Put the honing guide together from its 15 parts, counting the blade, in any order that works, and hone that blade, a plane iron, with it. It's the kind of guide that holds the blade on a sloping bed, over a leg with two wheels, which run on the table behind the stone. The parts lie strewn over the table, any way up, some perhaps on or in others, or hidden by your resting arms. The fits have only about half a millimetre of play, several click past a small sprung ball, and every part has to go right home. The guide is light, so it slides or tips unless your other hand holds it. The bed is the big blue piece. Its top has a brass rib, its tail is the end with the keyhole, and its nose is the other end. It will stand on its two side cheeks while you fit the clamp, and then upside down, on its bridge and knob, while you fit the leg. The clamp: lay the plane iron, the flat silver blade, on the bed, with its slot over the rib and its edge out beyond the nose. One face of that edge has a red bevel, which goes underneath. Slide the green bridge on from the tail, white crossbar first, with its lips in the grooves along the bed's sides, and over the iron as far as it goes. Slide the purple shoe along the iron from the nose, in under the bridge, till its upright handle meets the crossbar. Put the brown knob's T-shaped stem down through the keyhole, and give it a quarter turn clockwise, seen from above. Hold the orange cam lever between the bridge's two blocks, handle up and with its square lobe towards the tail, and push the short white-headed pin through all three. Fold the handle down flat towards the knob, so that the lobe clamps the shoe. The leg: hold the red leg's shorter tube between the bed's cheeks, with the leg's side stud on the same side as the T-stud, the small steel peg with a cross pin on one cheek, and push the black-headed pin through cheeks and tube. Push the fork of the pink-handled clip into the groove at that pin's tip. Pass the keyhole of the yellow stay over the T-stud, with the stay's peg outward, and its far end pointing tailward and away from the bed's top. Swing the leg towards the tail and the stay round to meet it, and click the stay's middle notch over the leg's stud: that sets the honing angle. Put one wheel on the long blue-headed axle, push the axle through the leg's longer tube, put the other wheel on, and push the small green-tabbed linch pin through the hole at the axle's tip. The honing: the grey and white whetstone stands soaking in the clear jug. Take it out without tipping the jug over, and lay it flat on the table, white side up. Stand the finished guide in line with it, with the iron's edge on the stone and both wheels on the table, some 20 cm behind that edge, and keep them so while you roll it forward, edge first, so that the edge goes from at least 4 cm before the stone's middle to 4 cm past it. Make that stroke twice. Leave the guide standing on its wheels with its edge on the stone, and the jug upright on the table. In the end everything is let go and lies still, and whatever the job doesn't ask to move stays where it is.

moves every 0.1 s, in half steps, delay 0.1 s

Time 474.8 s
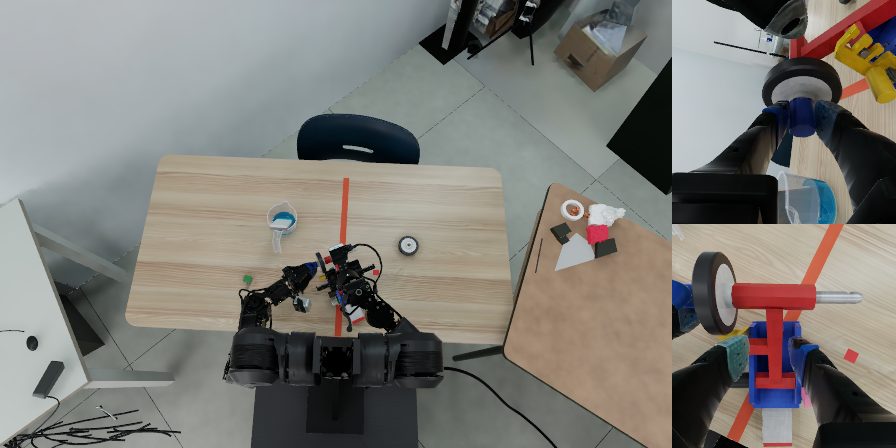C570 R500800327478582553593501538028e550767263 L484802329579508561509597476018e444765256

R501494491e496502486
R500498496
hold
hold
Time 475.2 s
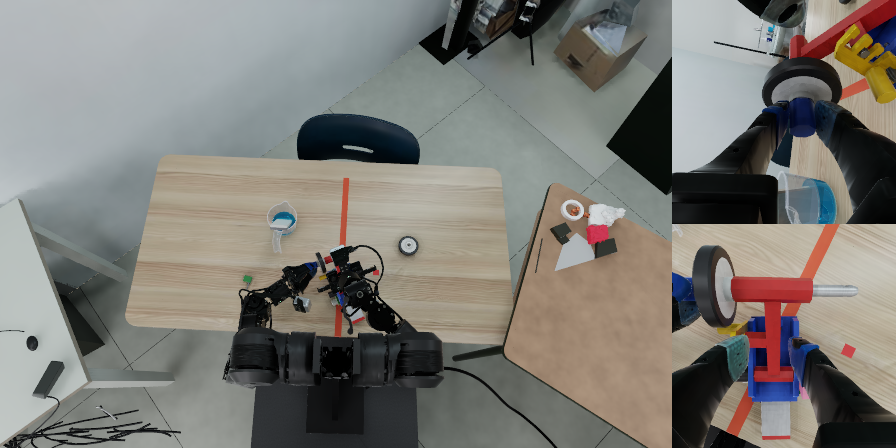C570 R501799326478582553593500538028e550767261 L484802329579508561509597476018e444765256

hold
R526504510506508506540
R554506522511516509540
R577514523510520506540
R550510513505512503524
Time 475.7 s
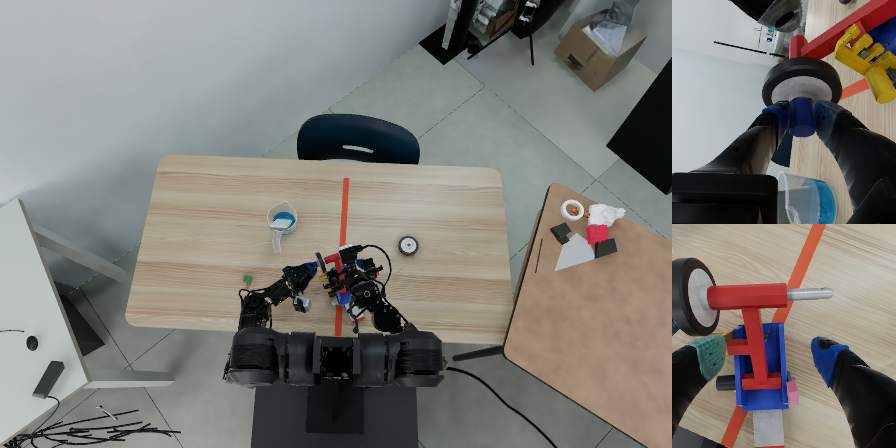C570 R507799329478578559595503531068e553766259 L484802329579508561509597476018e444765256

R549516512505514503512
R558520520512518507500
R570526519511522504500
R571532518511524502500
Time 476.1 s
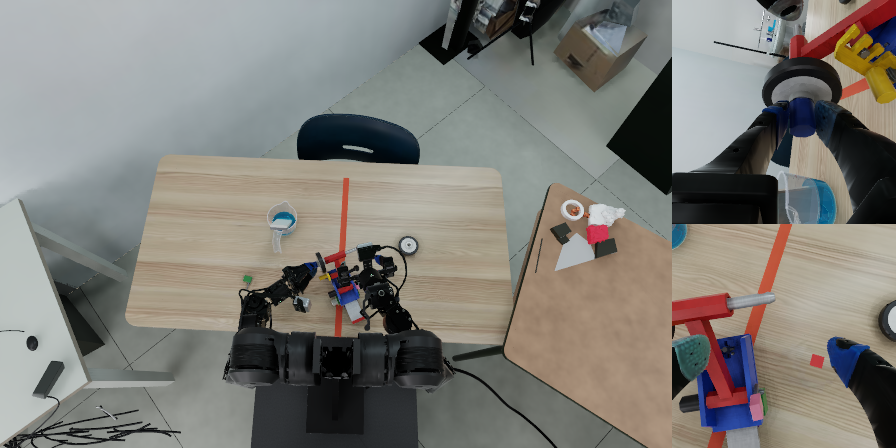C570 R517801333482572567598506520086e556765254 L484802329579508561509597476018e444765256

R565536519511524502500
R559536513509522501500
R558536515509522501500
R557540517512524500500
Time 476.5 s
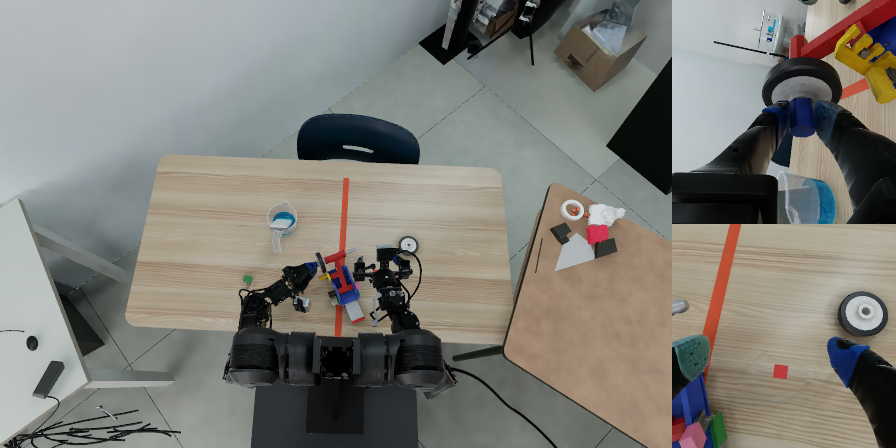C570 R530807337493565575600505505086e556764251 L484802329579508561509597476018e444765256

R552538514510524499500
R549544512508524498500
R549544515510524499500
R547540515508522498500
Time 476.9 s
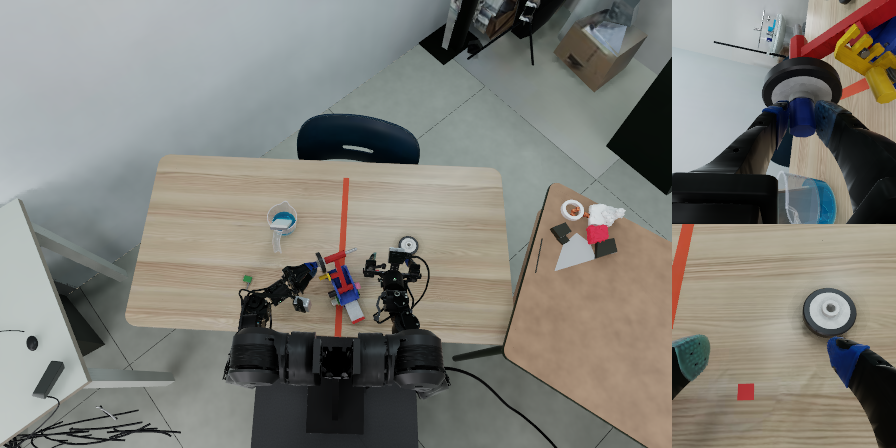C570 R541814340506558581599504489086e553765251 L484802329579508561509597476018e444765256

R526522510505514499500
R520518509504510498500
R522518510505512499500
R522522510504512498500
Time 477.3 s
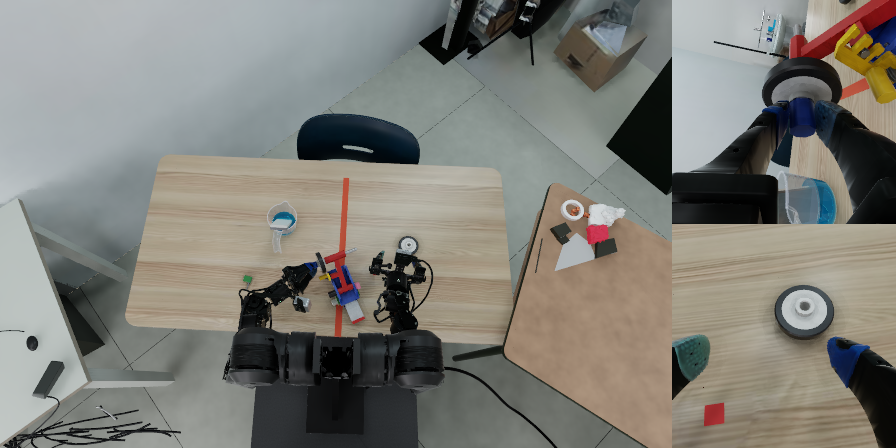C570 R547819342516555582598503479086e549766253 L484802329579508561509597476018e444765256

R516518509504510498500
R514512508503508499500
R512510507503506499500
R512510507503506499500
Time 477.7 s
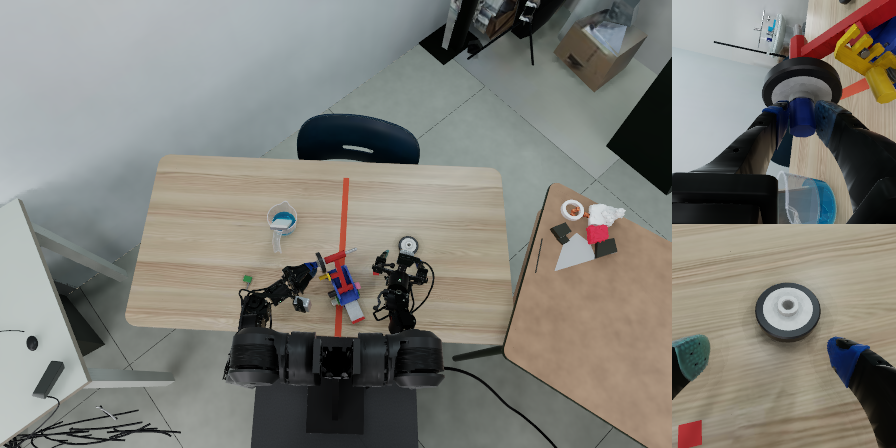C570 R550823343522552582596501473086e547767256 L484802329579508561509597476018e444765256

R510510506503506499500
R510508506
R506506506501504498500
R504502505
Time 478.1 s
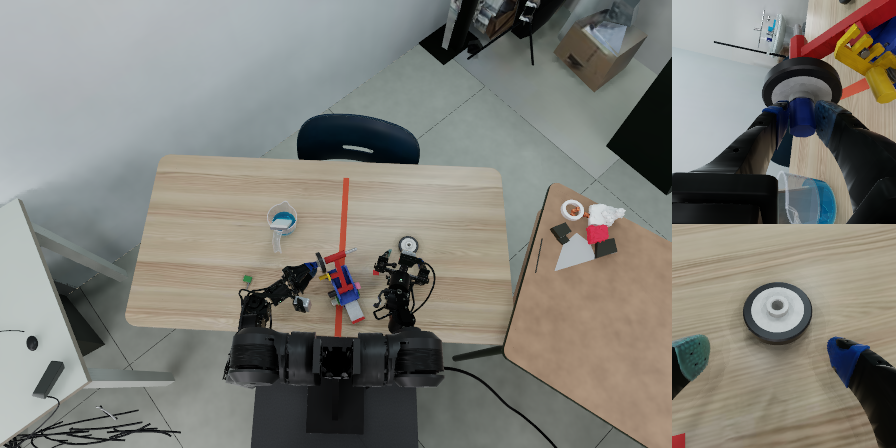C570 R552825344525551582596501471086e546767258 L484802329579508561509597476018e444765256

R500500504
hold
hold
hold
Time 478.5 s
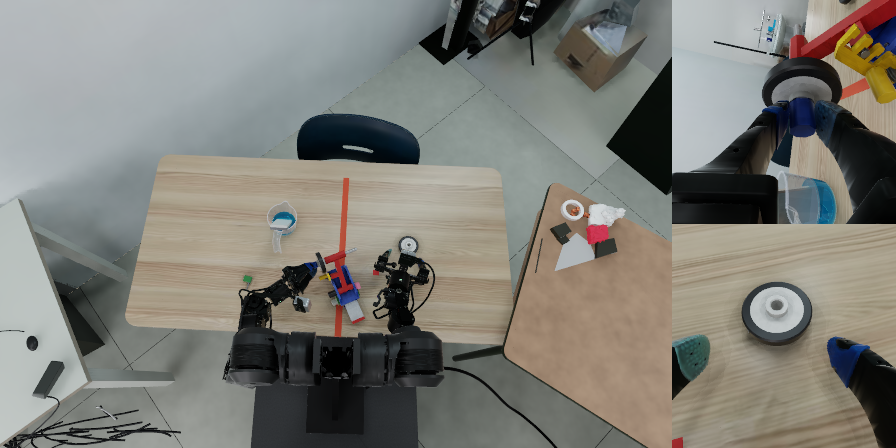C570 R552825344525551582595501470086e546768259 L484802329579508561509597476018e444765256

hold
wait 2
R501502505
R504504509
R505506512
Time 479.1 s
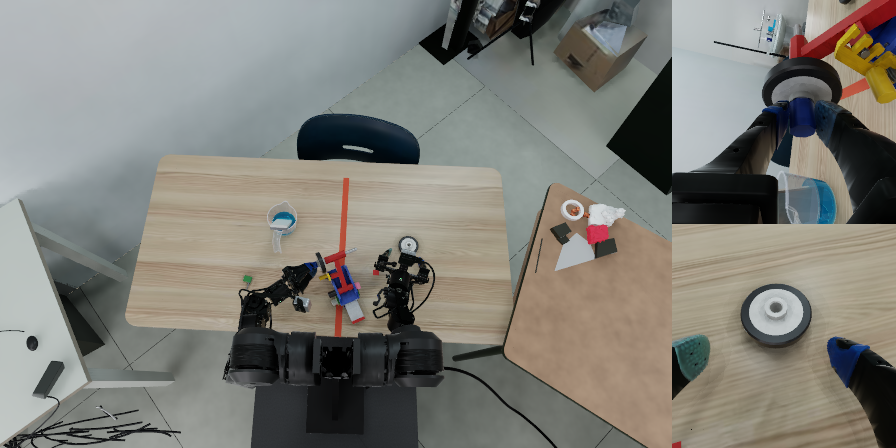C570 R553825345526551582595500469086e545768260 L484802329579508561509597476018e444765256

R505506515
R504506514
R504506514
R504506514
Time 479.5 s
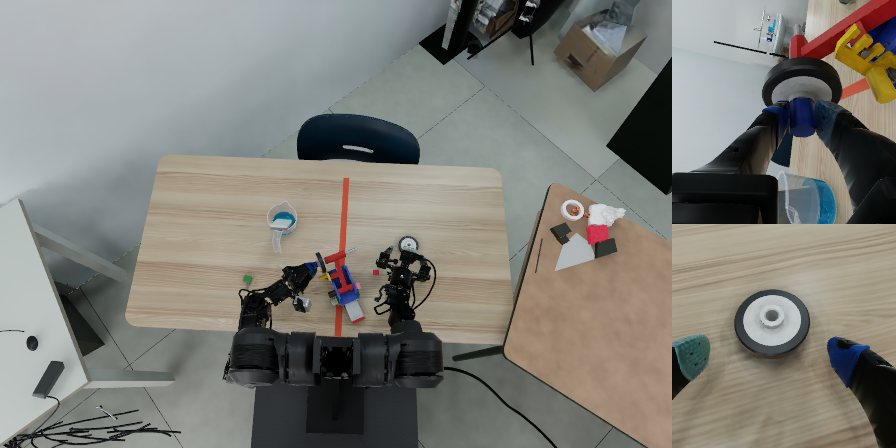C570 R554827347527551582595500469086e545768263 L484802329579508561509597476018e444765256

R504506514
R503506515502500501500
R504506514
R504506514
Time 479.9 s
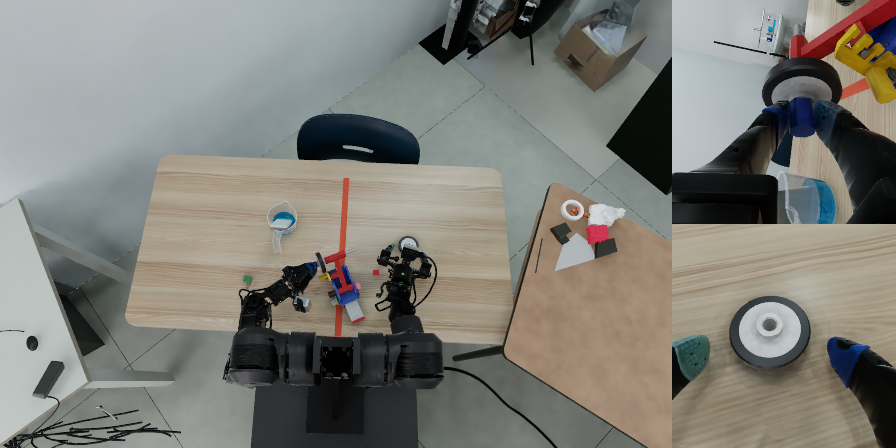C570 R555828350527550582595500469086e545767267 L484802329579508561509597476018e444765256

R504506514
R504506514
R504506514
R504506514
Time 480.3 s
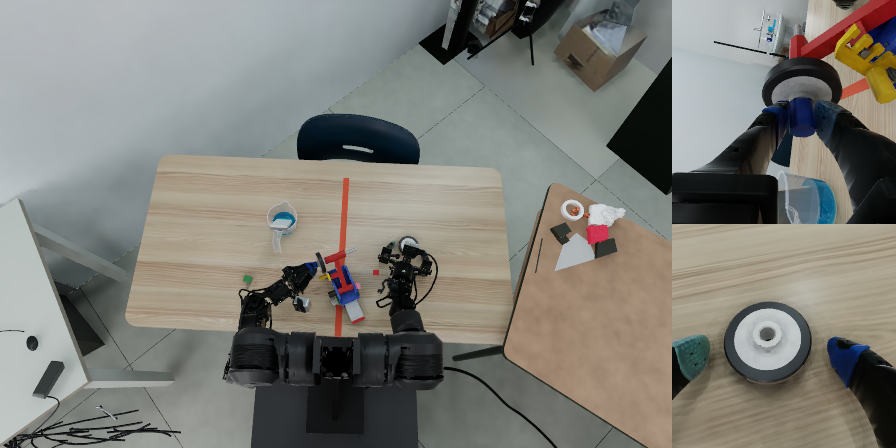C570 R556829352527550582595500469086e544767271 L484802329579508561509597476018e444765256

R502504513
R500502507
hold
hold
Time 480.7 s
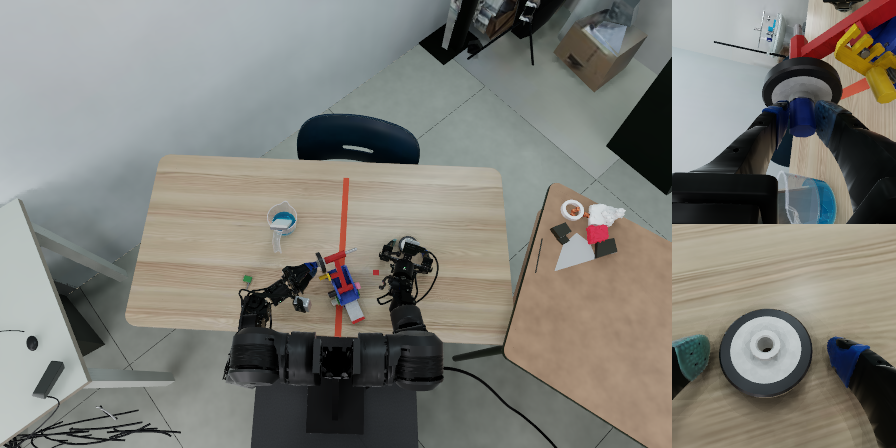C570 R557830354527550582595500469086e544766274 L484802329579508561509597476018e444765256

hold
R498500499502500501460
R498500499502500501460
R498502499500500500460
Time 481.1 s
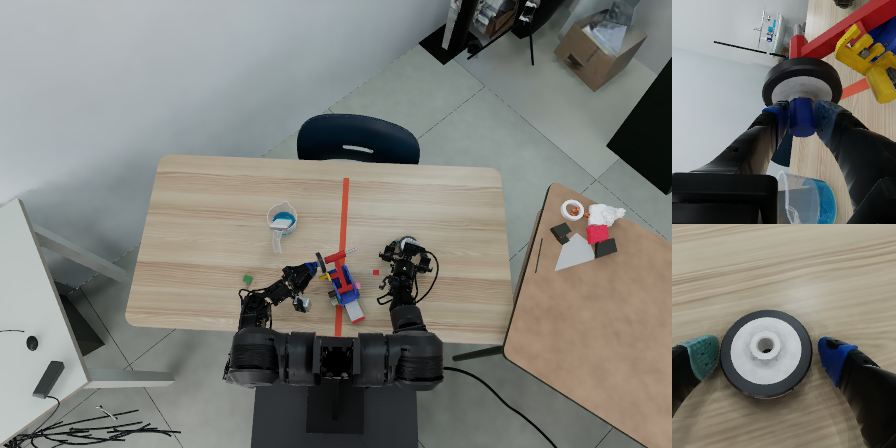C570 R557830354527550583595500469068e544766274 L484802329579508561509597476018e444765256

R498502499500500500460
R498502499500500500460
R500500500500500500460
hold
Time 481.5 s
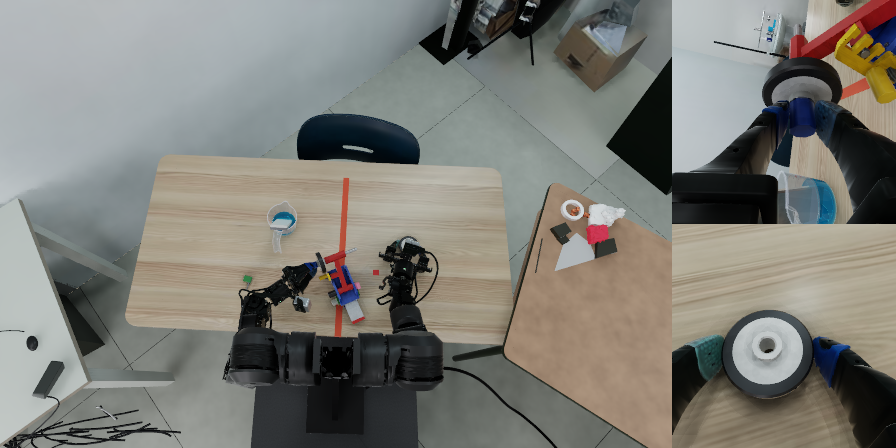C570 R557830354527549583595500469064e544766273 L484802329579508561509597476018e444765256

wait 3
R494472499498498511490
R486444496496496519490
R484442495499494525490
R485462494498494531490
R481476493496492535490
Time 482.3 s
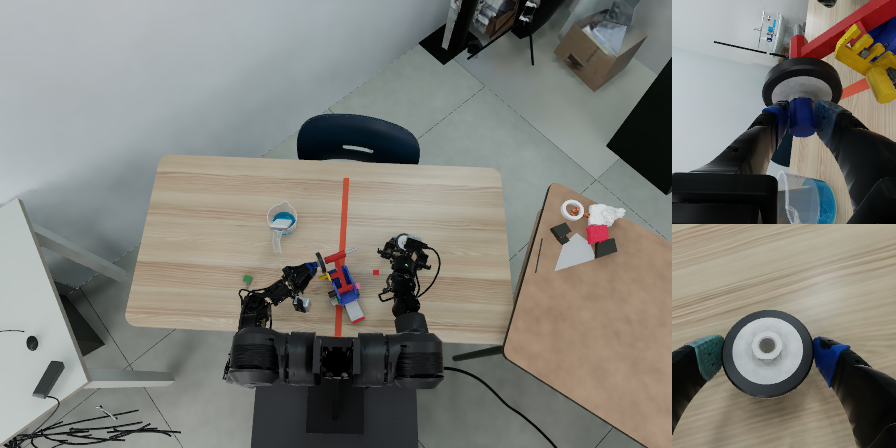C570 R552822354515556581595516472064e547767266 L484802329579508561509597476018e444765256

R478478494495492536490
R480476495495494536490
R481476496496494535490
R480476495496492535490
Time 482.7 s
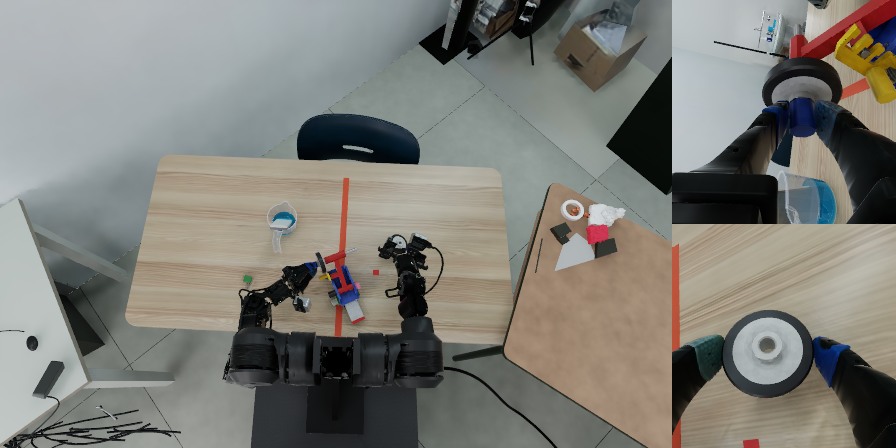C570 R546819352494562578588540475064e550767262 L484802329579508561509597476018e444765256

R478476494494492534490
R479476497494494534490
R478476499495494536490
R478476499495494536490
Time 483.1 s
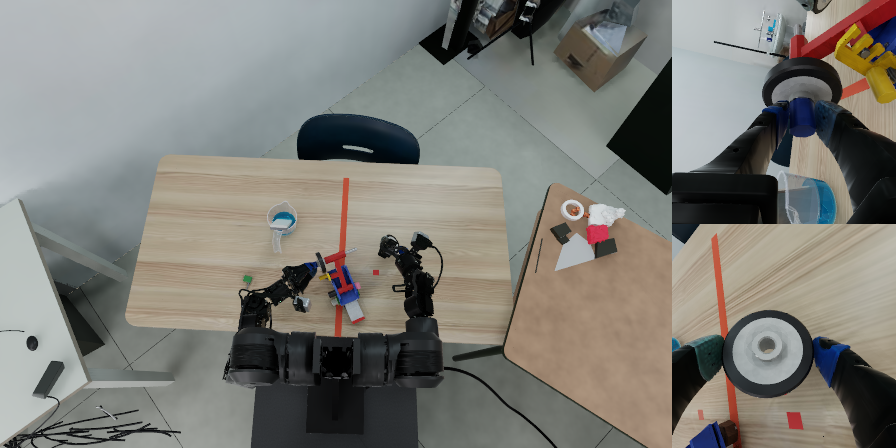C570 R540815350472562574575562477064e551766262 L484802329579508561509597476018e444765256

R479474500496494535490
R479476500494494534490
R479476500493494535490
R478476499495494536490
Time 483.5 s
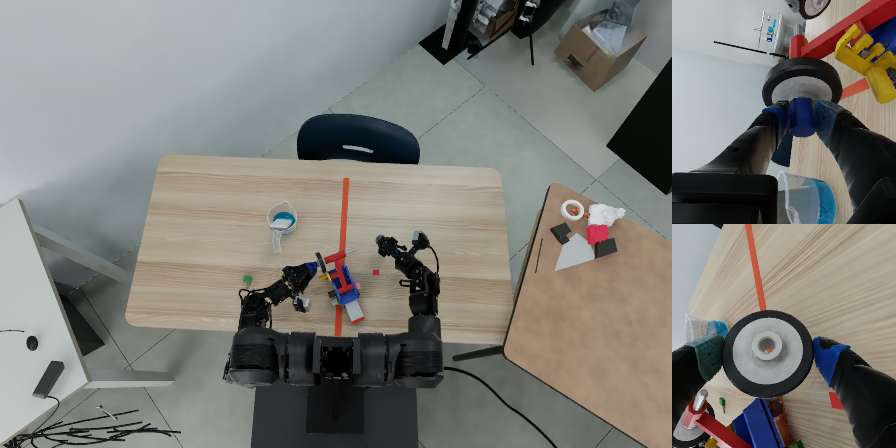C570 R533810349452555568557579477064e551766263 L484802329579508561509597476018e444765256

R478476499495494536490
R477478500493494535490
R474476501493494535490e470504524
R472476500494494538490e464504526
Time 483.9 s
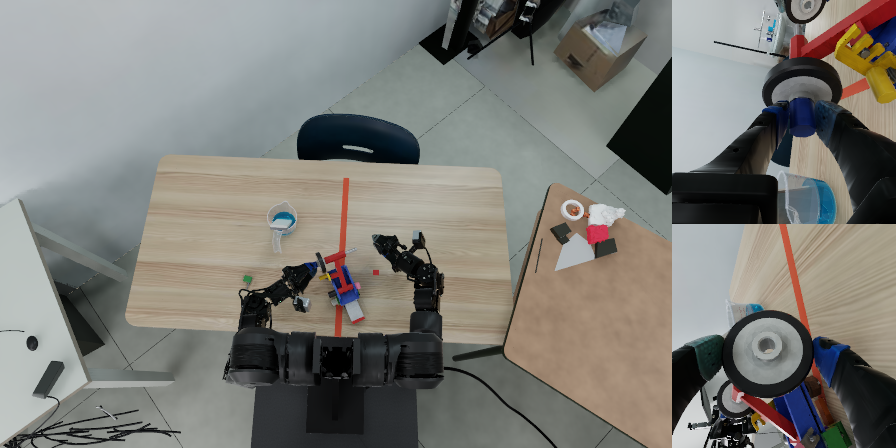C570 R528806348435544562536590475064e550766266 L484802329579508561509597476018e444765256

R472474505495498541490
R474486501496498528490
R479498497499498513490
R481504496500500507490e468502507
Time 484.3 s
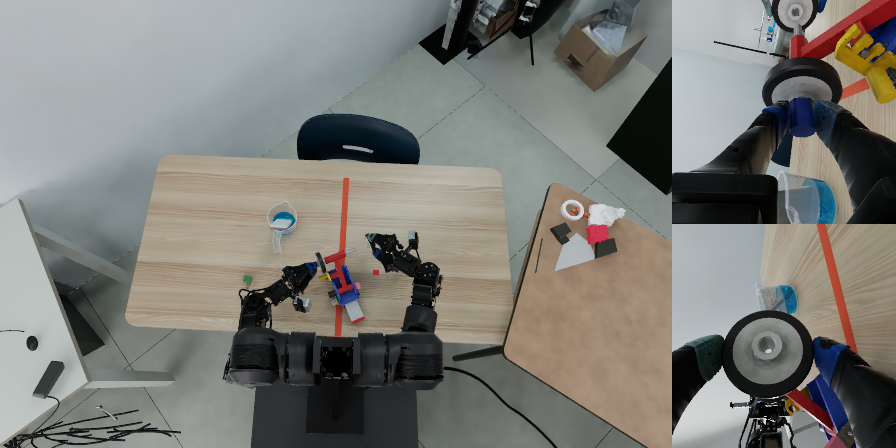C570 R522803347425530558517595472064e546767270 L484802329579508561509597476018e444765256

R485504498499500506490e467502509
R485498503499502509490
R486498501500502507490
R488502497
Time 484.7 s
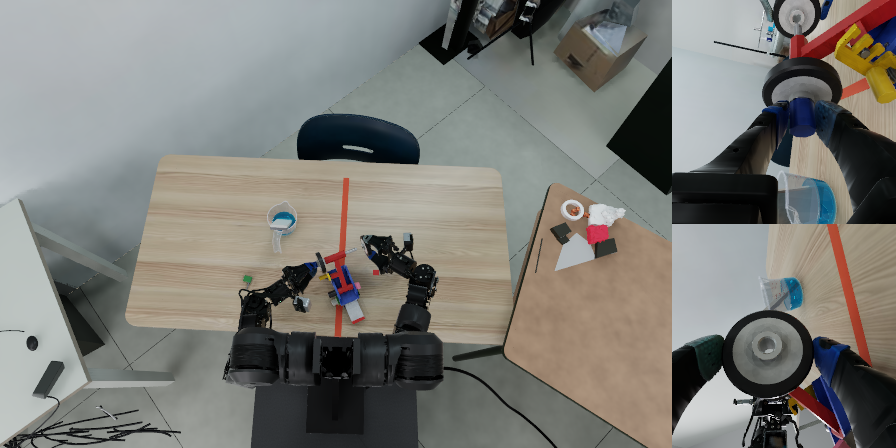C570 R519803346423527557512595472064e541767271 L484802329579508561509597476018e444765256

R489504496498500503490
R495504497
hold
hold
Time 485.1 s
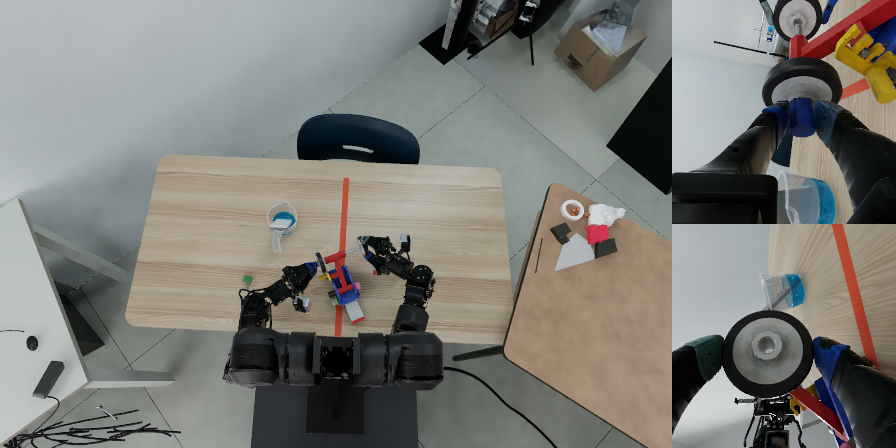C570 R517804345422526557511595471064e540767271 L484802329579508561509597476018e444765256

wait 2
R494500499
R489500496500504500490
R489500496
R488502493
R489502496
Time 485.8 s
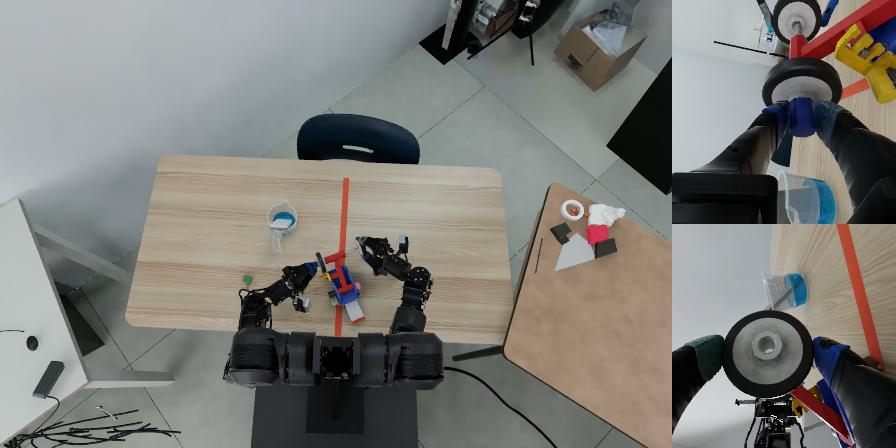C570 R516803345423525558509596472064e539767269 L484802329579508561509597476018e444765256

R489502496
R487502495
R485500494
R485500494
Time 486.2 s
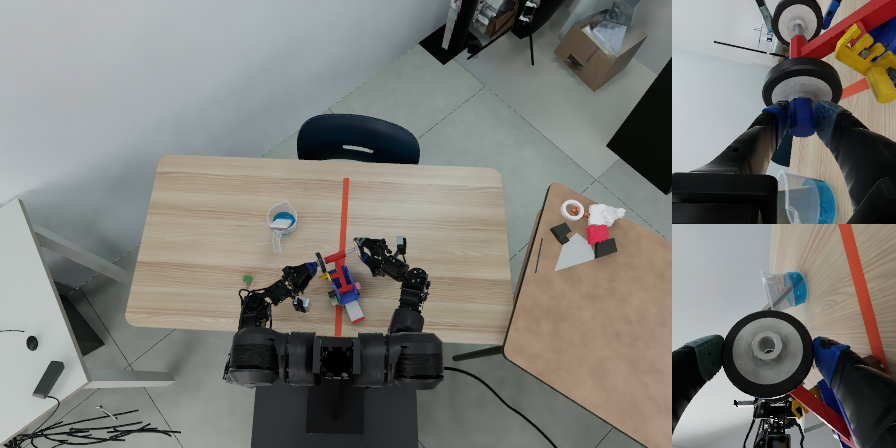C570 R514804344423525559510595472064e538768268 L484802329579508561509597476018e444765256

R485500494
R485500494
R487500495
R487502495
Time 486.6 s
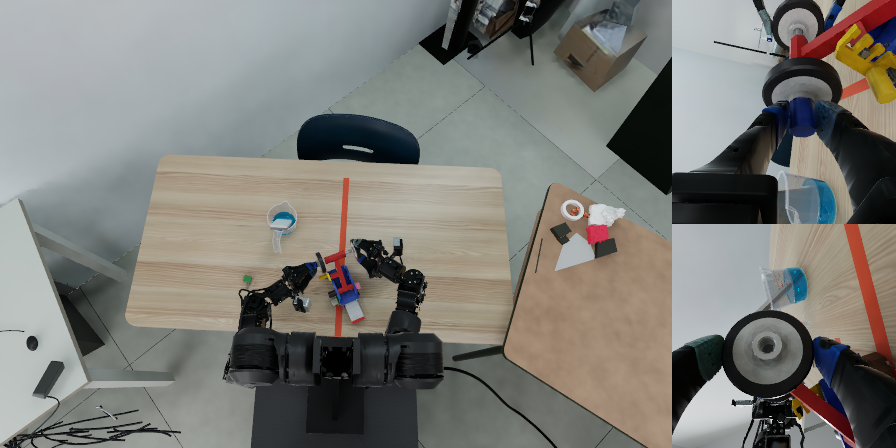C570 R511803343423525558510595472064e536768267 L484802329579508561509597476018e444765256

R487502495
R487500495
R487500495
R485500494
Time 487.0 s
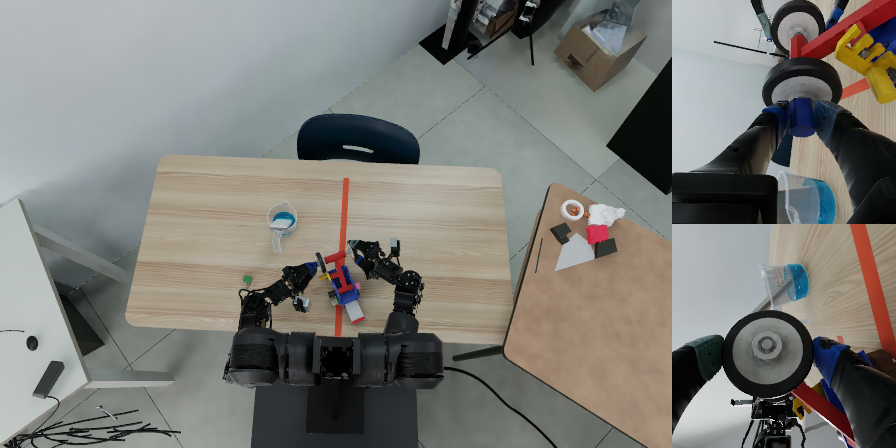C570 R509803342423525558510595472064e535768266 L484802329579508561509597476018e444765256

R487500495
R487500495
R487500495
R487500495
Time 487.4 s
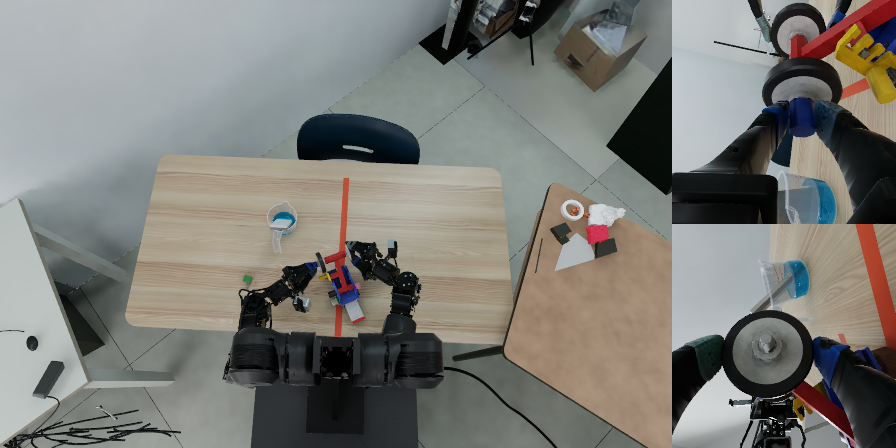C570 R507803341423525559510595472064e534768265 L484802329579508561509597476018e444765256

R490500497
R496500500
R496500500
hold
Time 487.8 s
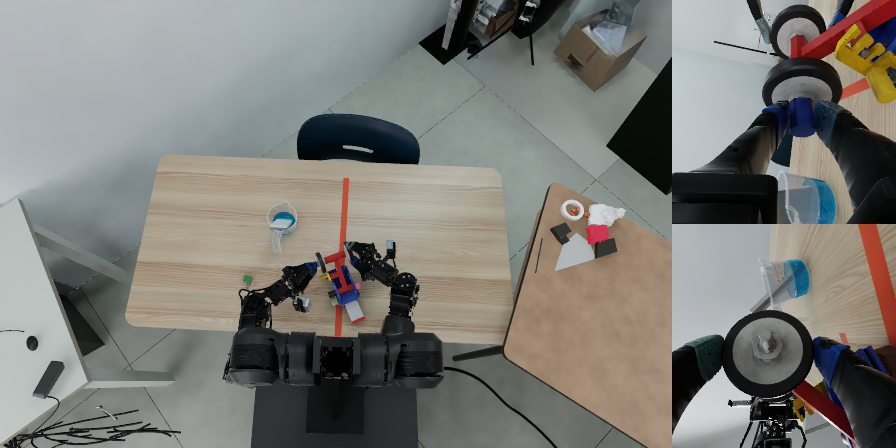C570 R506803341423525559509595472064e533768264 L484802329579508561509597476018e444765256

R497500498
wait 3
R500500500
R503502502500502500490
R503502502500502500520
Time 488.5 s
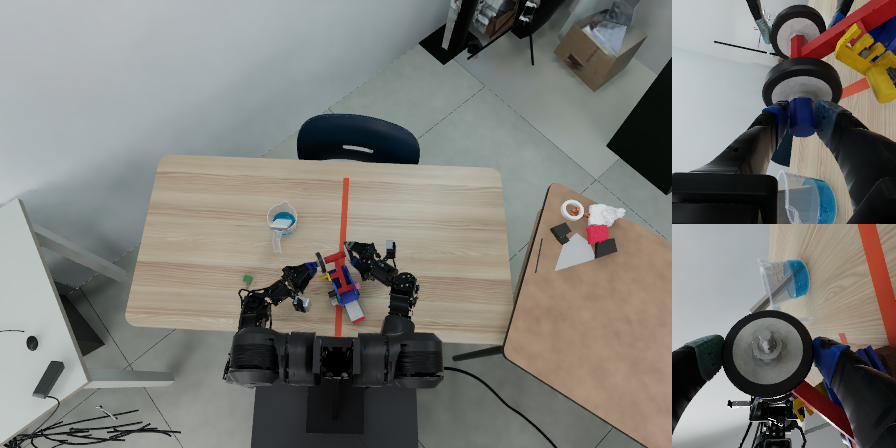C570 R506803341423526559510595471064e533768264 L484802329579508561509597476018e444765256

R503500502500502500520
R503500502500502500516
R505502503
R506502501
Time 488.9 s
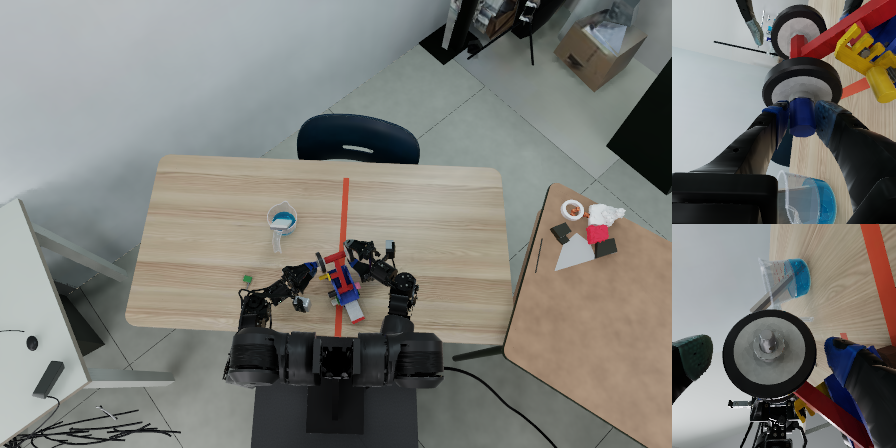C570 R506803341423525559509595471082e533768264 L484802329579508561509597476018e444765256

R506502501
R506502501
R506502501
hold
R515496490
R527494481
R534494478
R521498487
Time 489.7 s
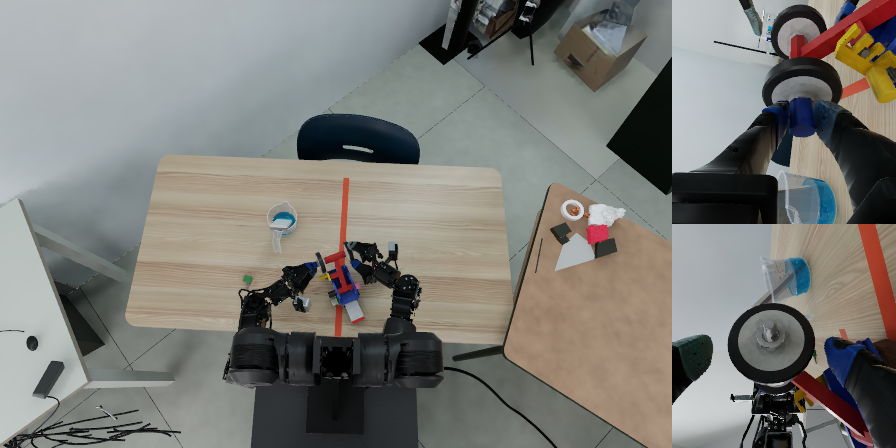C570 R509802339423525559509595472082e533768262 L484802329579508561509597476018e444765256

R518496489
R516494488
R518496489
R515498490
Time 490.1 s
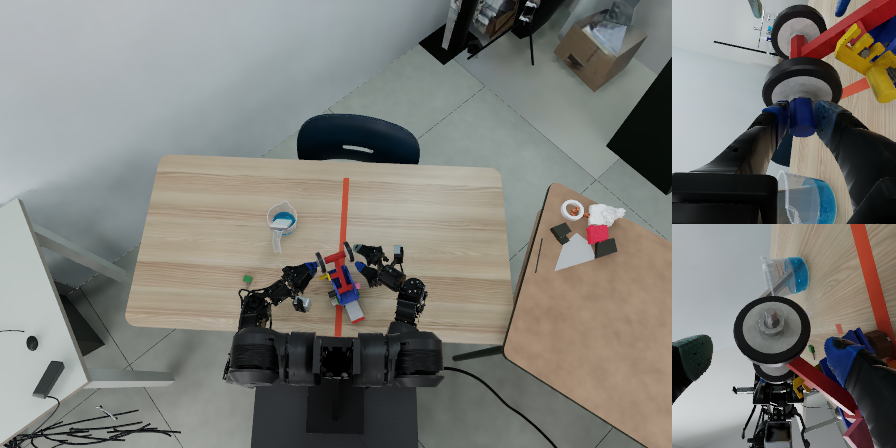C570 R512802337423525559509595472082e535768260 L484802329579508561509597476018e444765256

R515496490
R517496491
R517498491
R510498494
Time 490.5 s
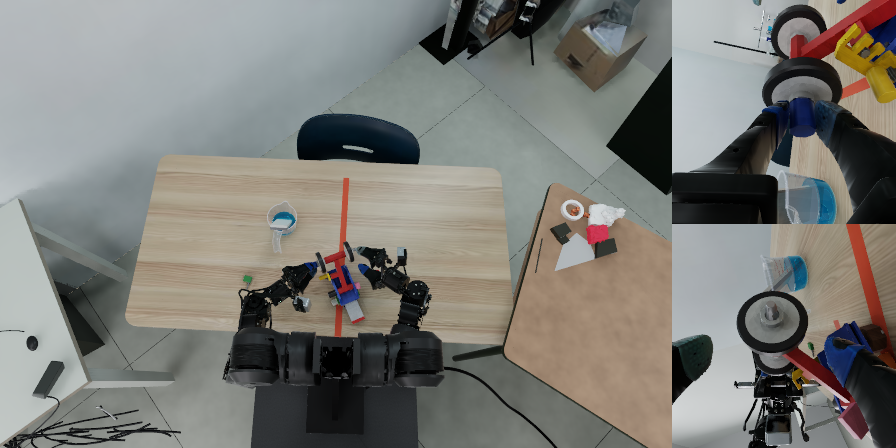C570 R514801335423525559509595472082e535768258 L484802329579508561509597476018e444765256

R505500499
hold
hold
L498502499485498494490
L496502500470498488490
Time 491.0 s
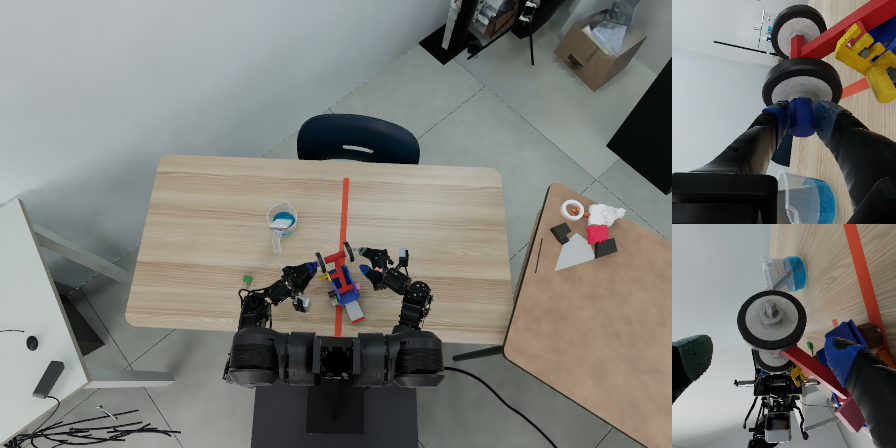C570 R515801335424525559510595472082e536768258 L484802329579508561510596474018e444765256

L496500500466500487490
L498500499466500487490
L498500499468498488490
L497500498468498488490
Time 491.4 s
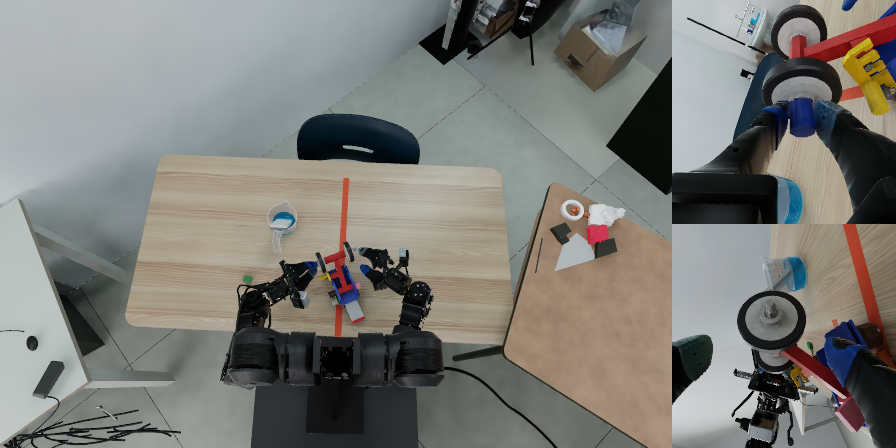C570 R515801335424525559510595472082e536768258 L484802329580515559520585452018e443765255

L497498498466500487490
L497498501466500487490
L497498501468500488490
L497500501468500488490
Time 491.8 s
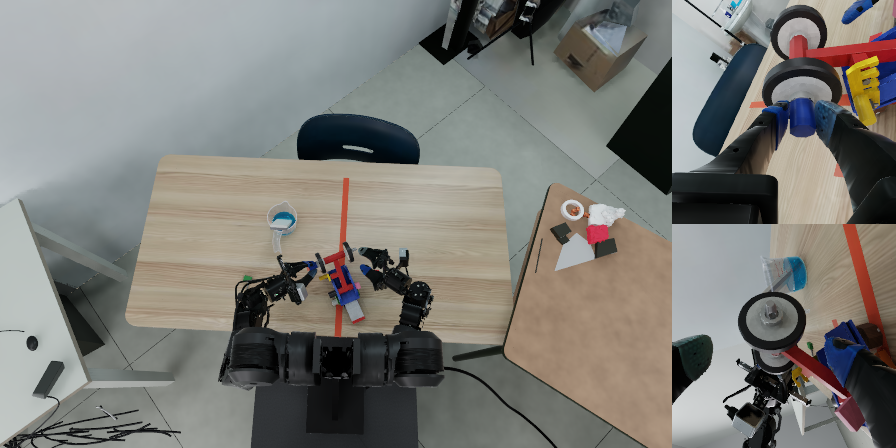C570 R515801335424525559509595471082e536768258 L483802329581521555529567432018e442764255

L497500501468500488490
L497500501468500488490
L499498502468500488490
L498498503466500487490
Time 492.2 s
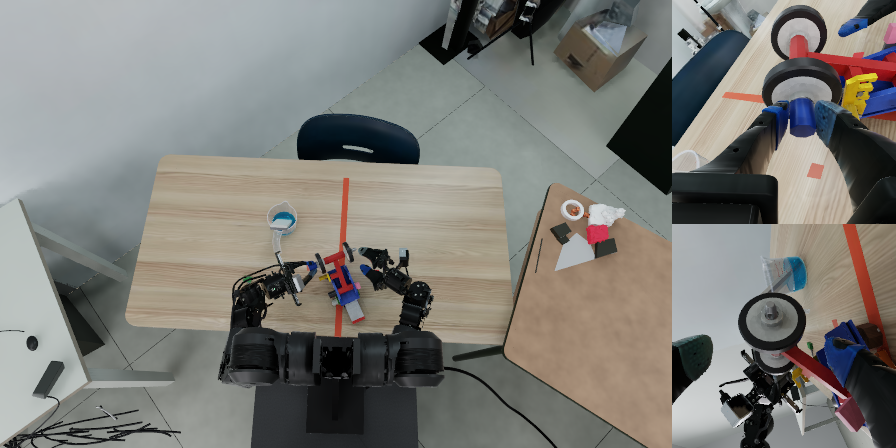C570 R515801335424525559509595471082e536768258 L483802329583525550535545418018e441764256

L499500502482502492490e485494514
Le483494509
hold
hold
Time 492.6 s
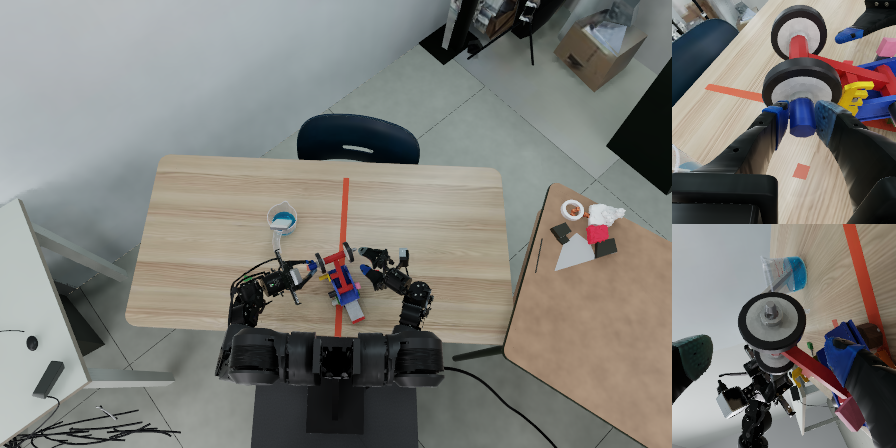C570 R515801335424525559509595471082e536768258 L483802329584527546537534413018e440764258

L497500501499500502516
L497500501499500502516
L499500502502500501512
hold
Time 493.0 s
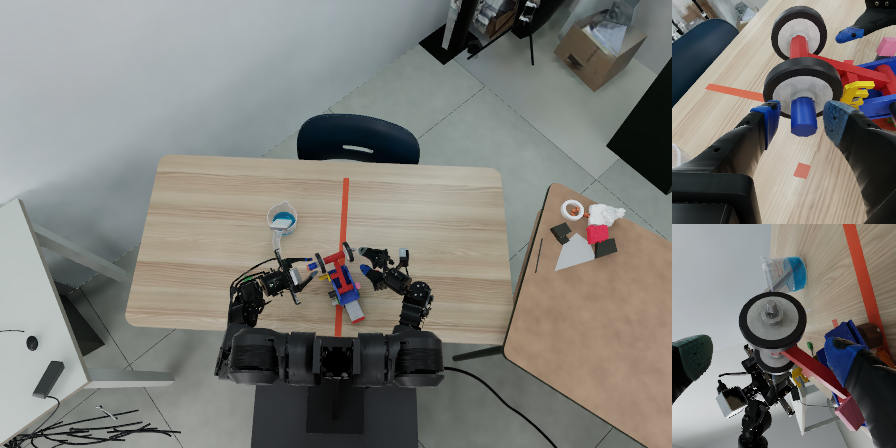C570 R515801335424525559509595471082e536768258 L483802329584527546537534413032e439764258

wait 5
L484496491
L472492484
L466492478
L477498484e468482491
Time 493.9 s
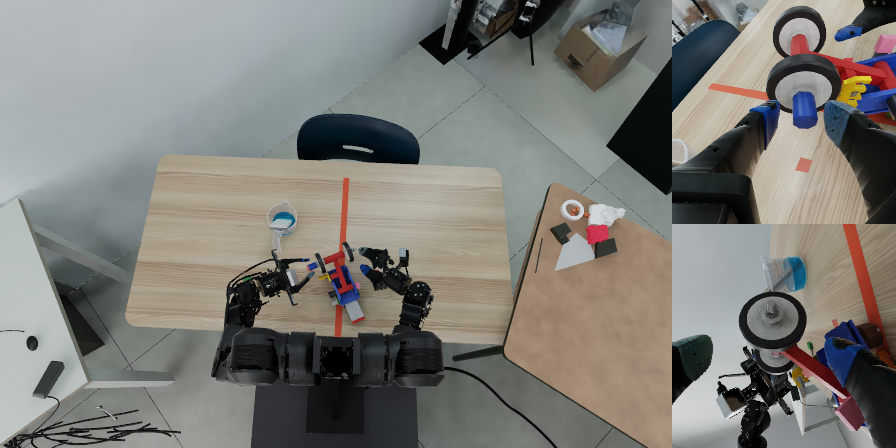C570 R515801335424525559509595471082e536768258 L480801328584527546536535414032e437763257

L482500487e467480497
L481502485
L479498488
L484498488
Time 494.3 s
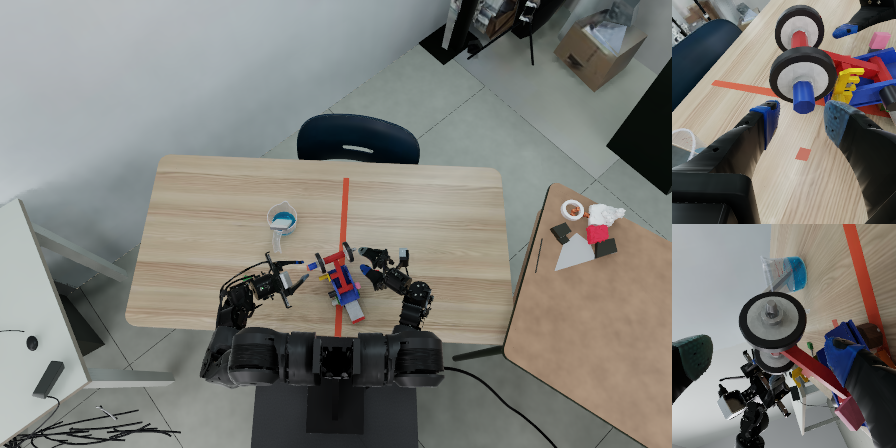C570 R515801335424525559509595471082e536768258 L477800326584527546536535414032e432760256

L485498489
L485496489e472480500
L485496489e469478501
L488502489
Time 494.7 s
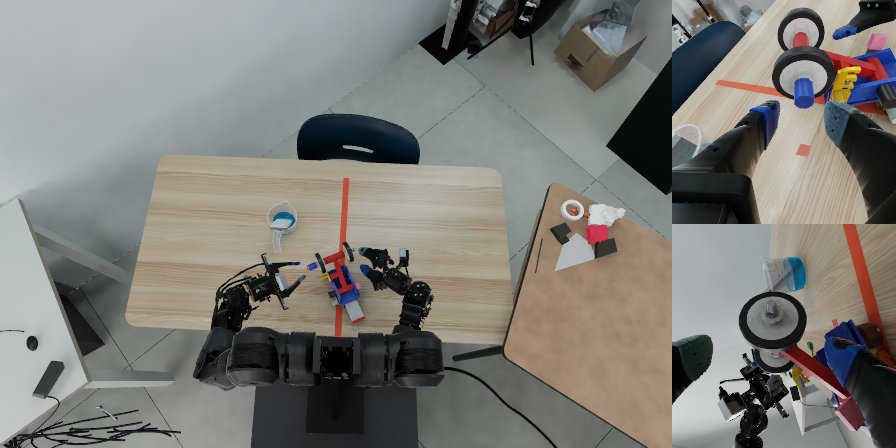C570 R515801335424525559509595471082e536768258 L474798325585525547537535414032e430758255

L493502496
L499504497
L499504497
hold
